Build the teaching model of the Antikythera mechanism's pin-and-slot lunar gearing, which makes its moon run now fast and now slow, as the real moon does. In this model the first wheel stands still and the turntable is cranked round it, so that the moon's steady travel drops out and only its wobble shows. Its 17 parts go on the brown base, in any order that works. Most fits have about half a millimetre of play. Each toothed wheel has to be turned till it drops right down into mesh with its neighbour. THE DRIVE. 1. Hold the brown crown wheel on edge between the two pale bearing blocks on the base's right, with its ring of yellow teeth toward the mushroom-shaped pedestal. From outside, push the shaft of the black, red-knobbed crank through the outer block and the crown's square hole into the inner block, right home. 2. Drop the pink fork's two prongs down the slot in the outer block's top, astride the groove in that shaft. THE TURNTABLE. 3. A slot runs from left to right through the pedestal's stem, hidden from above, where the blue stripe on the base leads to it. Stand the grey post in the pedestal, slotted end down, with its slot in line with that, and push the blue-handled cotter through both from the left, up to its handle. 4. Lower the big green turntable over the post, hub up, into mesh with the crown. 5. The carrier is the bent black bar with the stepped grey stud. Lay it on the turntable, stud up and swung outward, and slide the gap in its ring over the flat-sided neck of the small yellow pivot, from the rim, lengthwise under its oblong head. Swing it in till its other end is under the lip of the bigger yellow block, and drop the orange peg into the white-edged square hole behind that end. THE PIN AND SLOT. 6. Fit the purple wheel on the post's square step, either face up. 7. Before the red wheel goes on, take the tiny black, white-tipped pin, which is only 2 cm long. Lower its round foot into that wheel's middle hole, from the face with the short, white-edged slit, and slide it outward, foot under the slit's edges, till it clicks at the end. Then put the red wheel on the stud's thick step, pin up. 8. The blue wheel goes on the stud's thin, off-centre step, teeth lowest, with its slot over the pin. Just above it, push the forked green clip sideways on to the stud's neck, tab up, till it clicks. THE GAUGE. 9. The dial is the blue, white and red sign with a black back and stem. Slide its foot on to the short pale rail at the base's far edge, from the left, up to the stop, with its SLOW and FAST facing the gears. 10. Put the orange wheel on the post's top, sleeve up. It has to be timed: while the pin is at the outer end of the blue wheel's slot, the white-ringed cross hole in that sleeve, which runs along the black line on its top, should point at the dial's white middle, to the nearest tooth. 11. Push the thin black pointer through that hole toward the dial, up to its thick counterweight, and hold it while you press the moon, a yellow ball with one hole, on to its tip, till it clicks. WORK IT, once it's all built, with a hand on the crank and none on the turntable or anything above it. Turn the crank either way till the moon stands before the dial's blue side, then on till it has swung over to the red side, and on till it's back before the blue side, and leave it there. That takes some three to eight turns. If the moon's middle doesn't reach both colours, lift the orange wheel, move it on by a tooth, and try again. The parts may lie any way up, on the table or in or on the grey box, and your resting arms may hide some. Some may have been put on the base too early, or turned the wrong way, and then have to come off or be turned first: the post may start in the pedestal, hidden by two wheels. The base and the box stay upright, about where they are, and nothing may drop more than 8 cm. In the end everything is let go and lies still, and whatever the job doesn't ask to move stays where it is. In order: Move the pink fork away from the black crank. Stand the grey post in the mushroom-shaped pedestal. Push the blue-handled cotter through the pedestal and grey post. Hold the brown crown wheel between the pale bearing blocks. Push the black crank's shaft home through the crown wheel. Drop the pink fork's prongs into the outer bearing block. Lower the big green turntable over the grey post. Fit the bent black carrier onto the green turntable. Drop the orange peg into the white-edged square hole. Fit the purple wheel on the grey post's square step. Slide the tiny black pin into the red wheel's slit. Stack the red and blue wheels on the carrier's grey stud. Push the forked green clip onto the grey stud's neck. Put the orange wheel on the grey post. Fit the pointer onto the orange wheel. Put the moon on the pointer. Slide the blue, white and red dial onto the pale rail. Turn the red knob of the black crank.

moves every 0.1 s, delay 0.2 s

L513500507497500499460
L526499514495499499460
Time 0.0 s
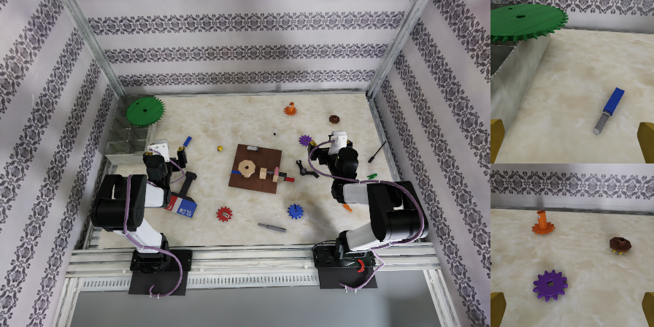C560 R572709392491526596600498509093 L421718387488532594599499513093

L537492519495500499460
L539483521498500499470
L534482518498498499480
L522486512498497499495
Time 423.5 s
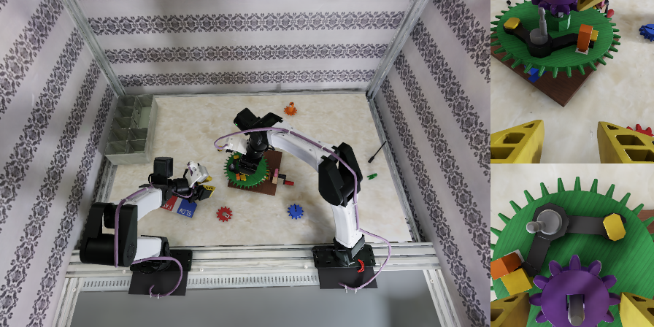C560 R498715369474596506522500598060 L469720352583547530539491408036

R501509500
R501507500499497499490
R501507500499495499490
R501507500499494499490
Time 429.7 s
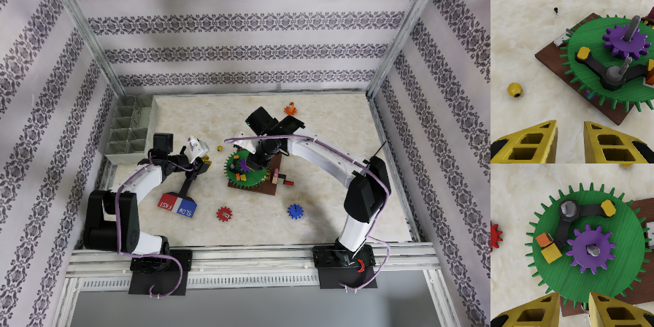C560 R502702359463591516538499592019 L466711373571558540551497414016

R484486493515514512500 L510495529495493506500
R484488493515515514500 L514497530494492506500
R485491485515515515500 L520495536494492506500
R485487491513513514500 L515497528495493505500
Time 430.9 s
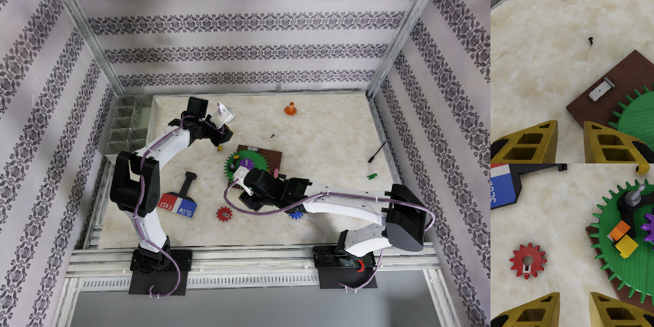C560 R495711334447573542558495581019 L487704402559568544561498421016

R483493494511512521500 L524507520498491503500
R482495494512512522500 L525509520498490503500
R484506487512511520500 L534509525499490503500
R487506491509510517500 L527508519499492503500
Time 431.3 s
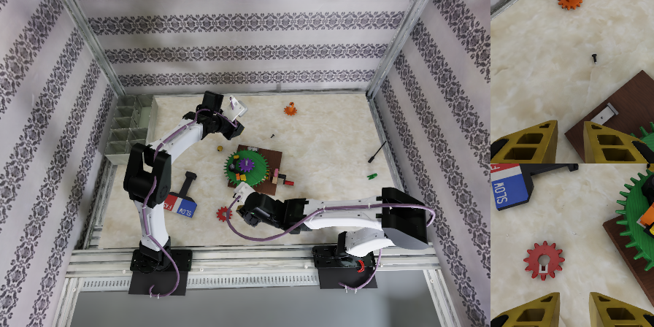C560 R493715329441565548561497579019 L495705407556569546565498424016

R492505493508510516500 L526512517499492502500
R495502492508510517500 L526516516500491502500
R497508485508508516500 L533518519501490502500
R498505490507508514500 L528517515501492502500
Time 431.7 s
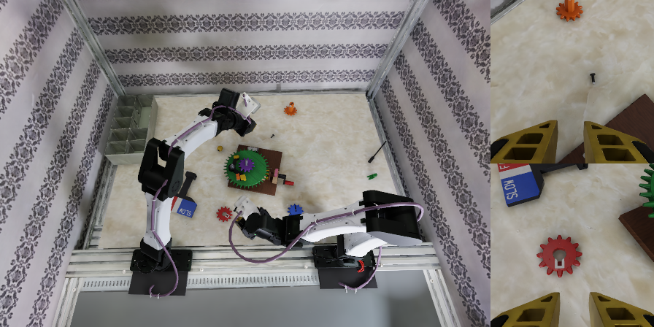C560 R492723322438558552563497578019 L505708412553570548568498427016

R500501494506508513500 L526520513501493501500
R501497496505507513500 L523523513502492500500
R504501493505506510500 L524525514503492500500
R504501496504505508500 L521520513504493499500
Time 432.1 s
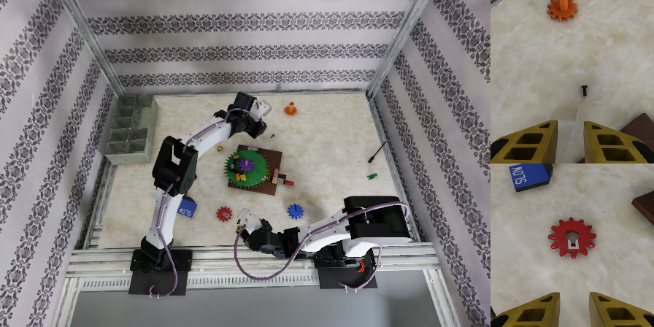C560 R493729317435554554563497578019 L514715413550572548570498429016

R501495500504506508500 L520515512504495499500
R499490504503506509500 L517508513506495498500
R499490504503506508500 L516506515506495497500
R500492504503505506500 L515508513506496498500
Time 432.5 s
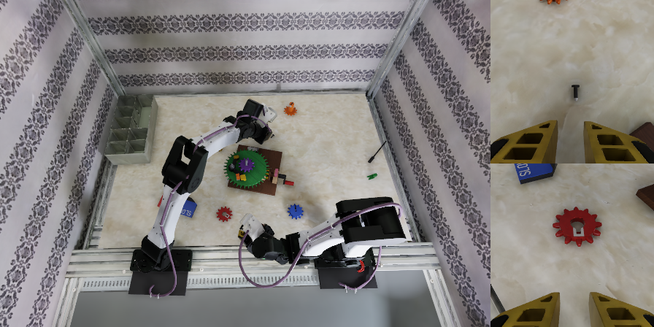C560 R494731315434552555563498578019 L519724413548574547572497431016

R501493504503505506500 L513506512505496498500
R501495503503505505500 L510505511505497498500
R501496503502504503500 L508503510505497498500
R500497502501503502500 L507503510505497498500
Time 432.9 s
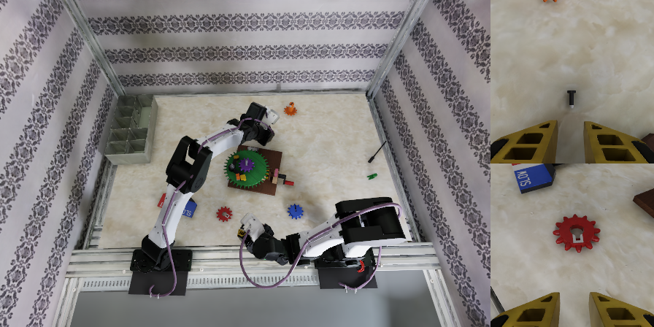C560 R494730315434548557565499576019 L521727413548574548573497431016

R500497502 L506507508505497499500
R499498501 L505511507504497500500
L505514505503497500500
L503515504502497501500
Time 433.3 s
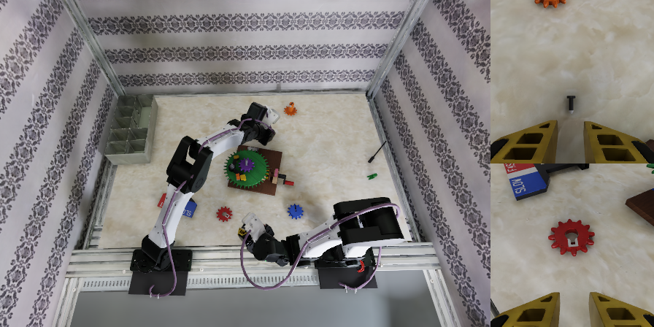C560 R494729316435547560567500574019 L522726414549572549573498431016

L502514504502497501500
L501512504502497501500
L502512504502497501500
L502512504502497501500
